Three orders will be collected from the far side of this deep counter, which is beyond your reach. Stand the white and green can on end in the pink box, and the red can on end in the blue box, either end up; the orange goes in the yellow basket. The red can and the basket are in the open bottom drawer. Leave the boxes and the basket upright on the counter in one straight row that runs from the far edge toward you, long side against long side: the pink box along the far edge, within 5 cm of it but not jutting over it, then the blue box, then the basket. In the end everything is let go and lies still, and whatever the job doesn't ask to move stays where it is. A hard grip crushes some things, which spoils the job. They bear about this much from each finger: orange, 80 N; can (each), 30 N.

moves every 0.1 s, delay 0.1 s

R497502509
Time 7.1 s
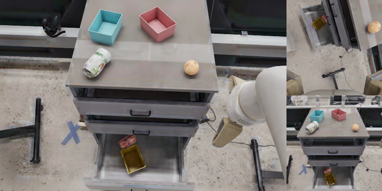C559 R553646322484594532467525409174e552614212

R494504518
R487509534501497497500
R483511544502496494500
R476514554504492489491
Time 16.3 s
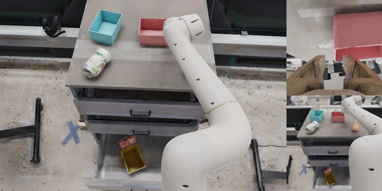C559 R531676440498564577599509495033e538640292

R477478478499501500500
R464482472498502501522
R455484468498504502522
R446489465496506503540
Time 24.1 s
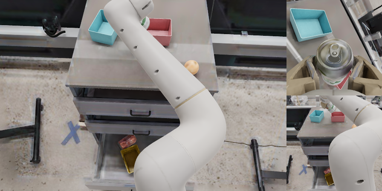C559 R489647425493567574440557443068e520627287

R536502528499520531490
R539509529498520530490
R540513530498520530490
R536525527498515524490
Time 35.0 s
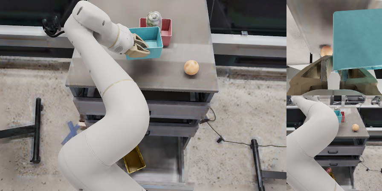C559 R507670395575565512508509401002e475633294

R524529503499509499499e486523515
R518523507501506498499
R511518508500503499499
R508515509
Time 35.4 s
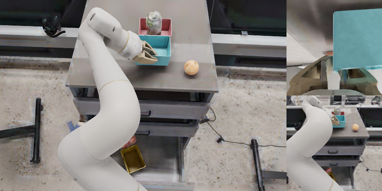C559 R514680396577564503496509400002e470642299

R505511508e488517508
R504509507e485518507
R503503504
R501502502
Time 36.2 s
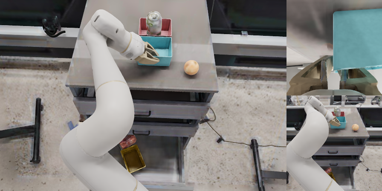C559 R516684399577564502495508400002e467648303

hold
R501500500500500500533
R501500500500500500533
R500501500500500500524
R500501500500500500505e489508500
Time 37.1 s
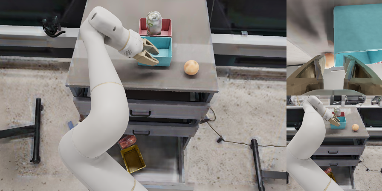C559 R514680398577564502495508400034e464650303

R492481496e498507502
R493480492500500502500e495504499
R496476478499500503500
R497475467498499505500
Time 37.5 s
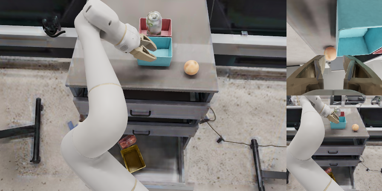C559 R512672395576565501495508400034e464650301

R502479453498498509513
R507486445497497511513e483454443
R510497440495496515518e492456442
R510506441494496518512
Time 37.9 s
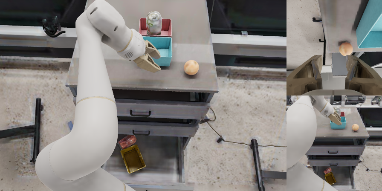C559 R515666376568573499497502400048e458634285

R510525447494496520512
R509540453494495521506
R505552461494494522500e469513489
R507554468496497519500e479512498
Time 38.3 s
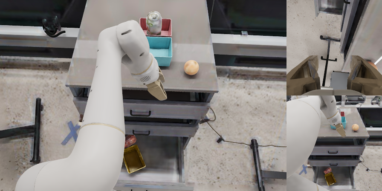C559 R518678356544590496506493400061e458624269

R507559474496496519500
R507561477496496520500
R502563481496495522500e536486505
R501564484496495522500e543488511
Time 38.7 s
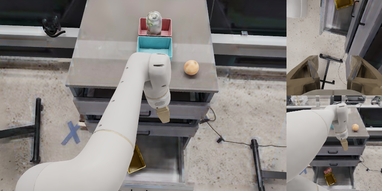C559 R520703346518598493515490402061e461623269

R505564486497496521500
R504564487498496522500
R504560489498496521500
R505556490498496519500
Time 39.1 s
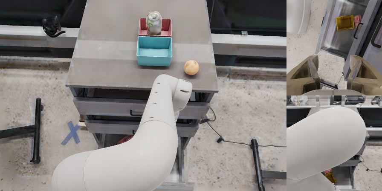C559 R519729341490599490527493404061e483619275

R506554491499497518500
R508554491499498517500e560518528
R508557491499499517500e558526531
R508558493500499518500
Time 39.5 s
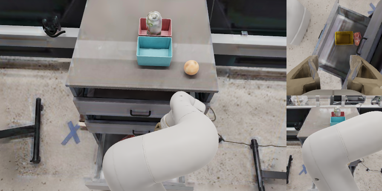C559 R518751338465593487536501407061e507624285

R508564492500499516500
R507569492500500515500
R505571492499500512500e546555532
R504572492499501508500e542556528
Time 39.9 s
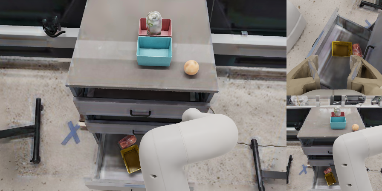C559 R517776335445583486540511409061e526641298

R499572493500502504500
R496572493500502502500
R489570493
R484569494
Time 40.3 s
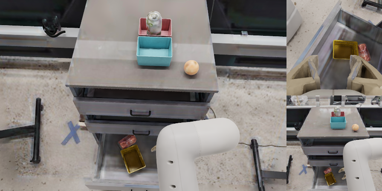C559 R515804333440579487540514409061e537662308

R473565496
R466560498e498550519
R467554498e497546515
R472549498
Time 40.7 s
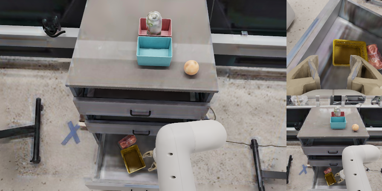C559 R503828332440579487539514409061e537681316

R484538497
R490529498
R498516500
R501508500
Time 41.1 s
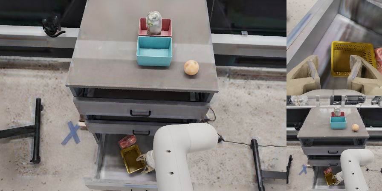C559 R495840331440579486539514409061e536693320

R503503502
R503503502
R503503502
R503502502
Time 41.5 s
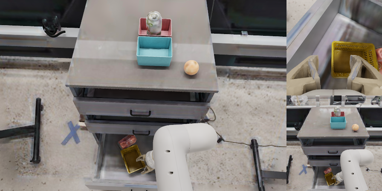C559 R495841331440579487538514409061e536694320

R502501501
hold
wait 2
R497510499
R493520499
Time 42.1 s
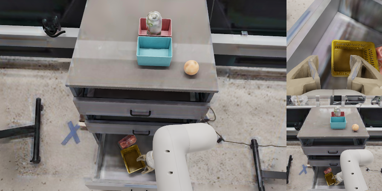C559 R496842332440579487538514409061e535695320

R488531496
R486536495
R487534494
R489528496
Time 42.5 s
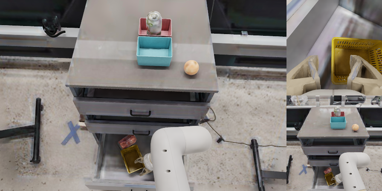C559 R492854331441579487538514409061e533705322

R491521497499500500475
R492517497499500500475
R494513498500500500485e502514499
R495511499e503512499
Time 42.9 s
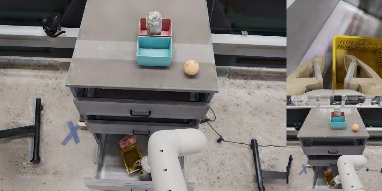C559 R489862330441579487538513409039e531713323

R498505500500501501463
R500502499500501501463
R500500500500501500478
hold
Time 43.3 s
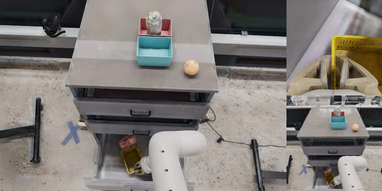C559 R488864330440579487538514409004e532716323

hold
hold
R506492501
R511485502
R519475506
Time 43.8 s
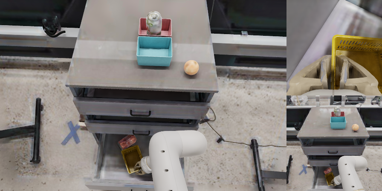C559 R489863330441579487538513408004e533714322

R524468508
R522471508
R517477506
R508487503
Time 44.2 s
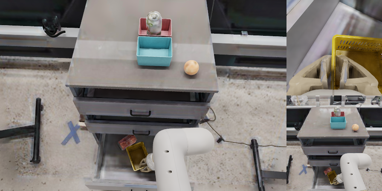C559 R497853332441579487538513408004e536705321

R504494502
R501498500
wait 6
R504492495
R508484491
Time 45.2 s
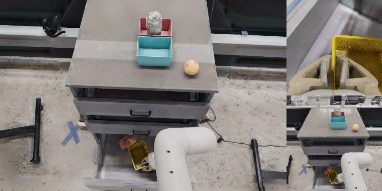C559 R499850332441579487538513408003e538702320

R517469488
R523460485500501501498
R533451486500505501498
R539447487501508500498
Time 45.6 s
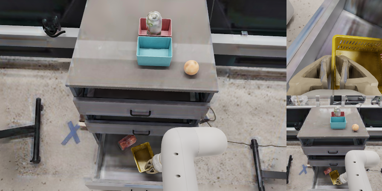C559 R506838326440579487537513408003e544690315

R543446492501511500498
R543447496501513500498
R535443500501516500498e533447453
R525436501501518500498e528443447
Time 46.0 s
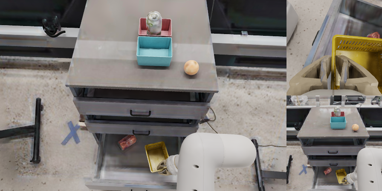C559 R522817321439579497521512403003e556670300

R513431503502519500498
R506430503501520500498
R500430503501520500498
R498430503502520499498e499443436
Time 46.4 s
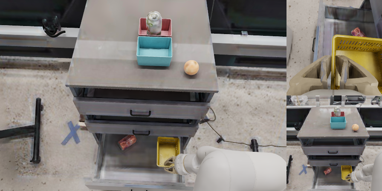C559 R527791321440579514493512401003e562647279

R495429502502520499498e495446432
R494428503502520500498
R492429503502519500498
R488430504502518499498
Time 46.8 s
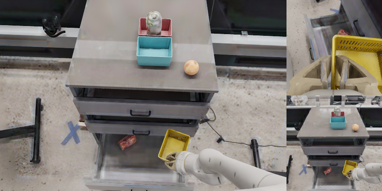C559 R526764321448580531462511408003e558626254

R488439504503516499498
R488447504503512499498
R490460503502509500498
R488469505503505500498
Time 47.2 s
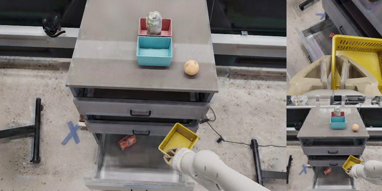C559 R524742321458580543441512420003e550614232

R490475504502504500498
R491476503501505500498
R492474503501506500498
R494471504502507500498
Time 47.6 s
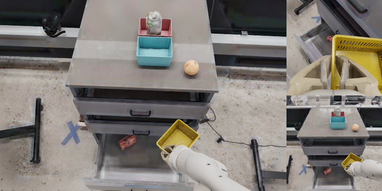C559 R521733322462580547435512425003e551613220

R494466504502509500498
R492462504501511500498
R489452507501514500498
R487445509502516500498
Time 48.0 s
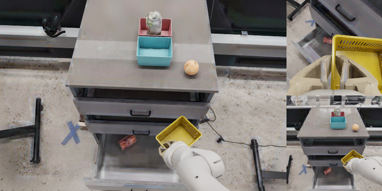C559 R519720323470580552424513437003e550613209

R484437514503517500498
R482434517502519500498
R477436524502519501498
R474440530502519501498
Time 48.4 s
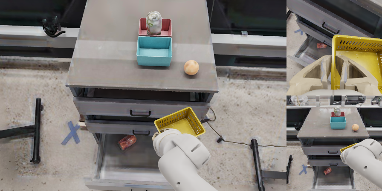C559 R515696329487580559409514461003e548612203

R471453540501518501498
R466464548500516501498
R466484555499514501498
R465497560499512501498
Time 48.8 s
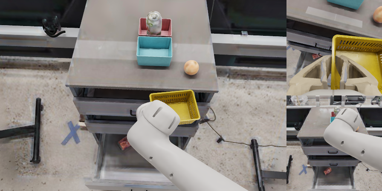C559 R508678342503579562402514486003e548612216

R468508561499509501498
R469511561499507501498
R475513552499504500498
R478514543499502500498
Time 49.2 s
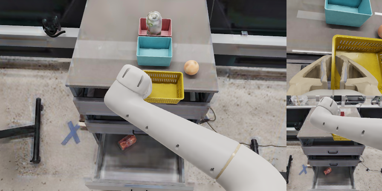C559 R498678369513579560401514503003e542615249

R485513532
R488512527
R492511520
R493510516
